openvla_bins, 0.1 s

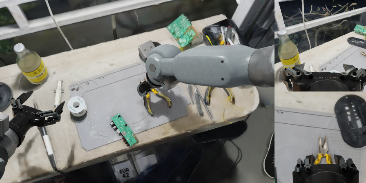R 45 -4 1028, -8 23 97, 88 -43 18, 58. L -260 15 860, 26 -50 83, 95 29 -13, 101. Camera 965, 0 -38 -93

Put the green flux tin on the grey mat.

128 128 128 128 128 128 156 128 128 128 128 128 128 255
